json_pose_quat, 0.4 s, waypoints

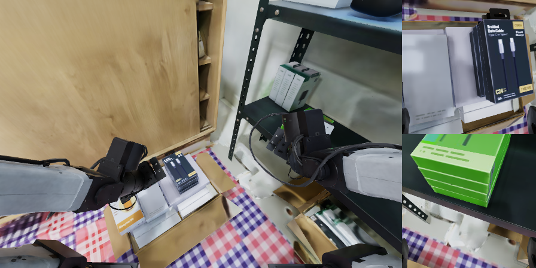R 307 -278 478, 67 -41 -61, -59 -80 -11, 98. L 256 177 388, 55 -7 -83, 42 -84 34, 97. Camera -6 2 863, 69 1 -72, 1 -100 0
{"right": {"position": [0.307, -0.278, 0.478], "rotation": [0.090, 0.847, -0.300, 0.430], "gripper": 0.098}, "left": {"position": [0.256, 0.177, 0.388], "rotation": [0.111, 0.921, 0.260, 0.267], "gripper": 0.097}}

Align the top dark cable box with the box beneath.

{"right": {"position": [0.274, -0.282, 0.493], "rotation": [0.094, 0.831, -0.192, 0.513]}, "left": {"position": [0.239, 0.212, 0.387], "rotation": [0.138, 0.932, 0.227, 0.247], "gripper": 0.098}}
